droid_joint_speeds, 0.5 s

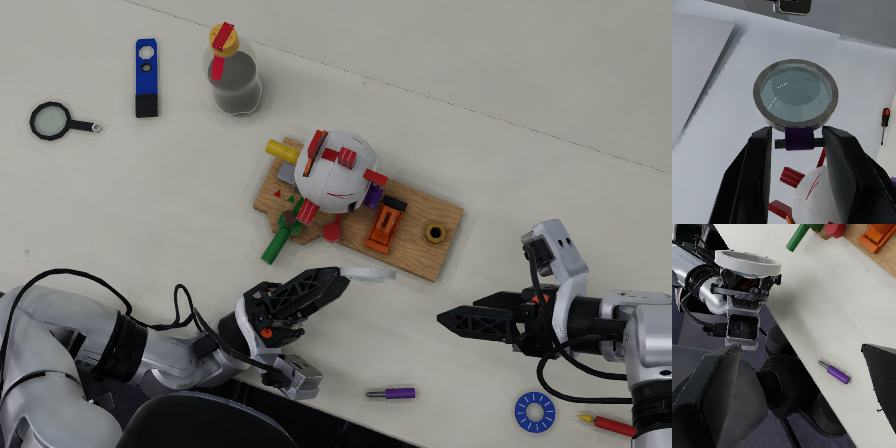R joints -86 -81 86 10 92 59 65, 239 -135 156, -8 83 -55, 46 -46 -76, 68. L joints -41 46 -98 -18 32 36 66, 237 -4 133, 63 -64 44, 24 -38 -89, 28. Camera 84 -55 941, 24 8 -97, 31 -95 0

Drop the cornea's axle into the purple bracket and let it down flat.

[0.01, 0.00, -0.01, 0.00, 0.00, 0.00, 0.00, 0.16, -0.33, -0.14, -0.18, 0.32, 0.32, -0.01, -0.20, 1.00]
